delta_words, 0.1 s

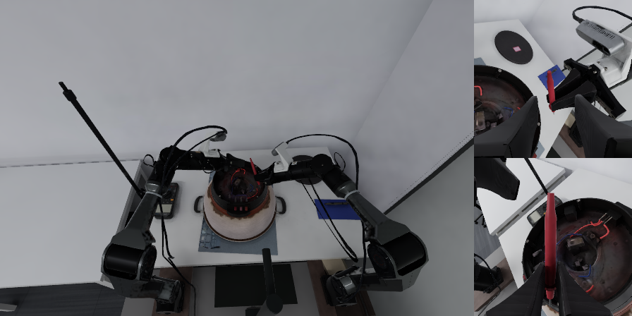R 62 597 425, -81 54 24, 50 42 76, 9. L -13 532 435, 86 42 27, 50 -64 -58, 35. Camera 891, -2 76 65, 100 2 0

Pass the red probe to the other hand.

R left 11 up 20 tipleft 4 close 9 L tipaway 0 close 1
